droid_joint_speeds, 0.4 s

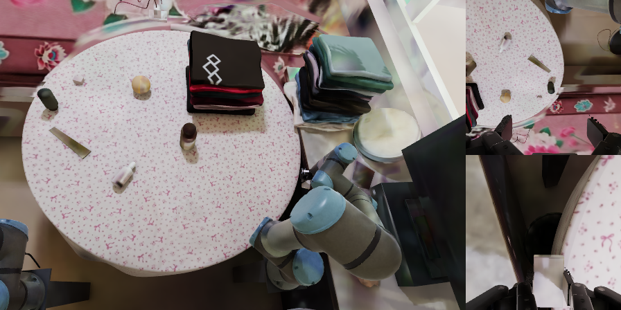R joints 46 -93 138 -135 -90 -27, 347 -613 38, 0 0 -100, 29 96 0, 34. L joints 0 -107 33 -14 -60 -89, 267 385 701, 49 3 -87, 0 100 3, 87. Camera -8 2 1128, 39 -24 -89, -10 -97 21

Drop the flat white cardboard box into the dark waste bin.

[-0.03, 0.00, 0.00, 0.01, 0.00, -0.01, 1.00, 0.00, 0.00, 0.00, 0.00, 0.00, 0.00, 0.00]
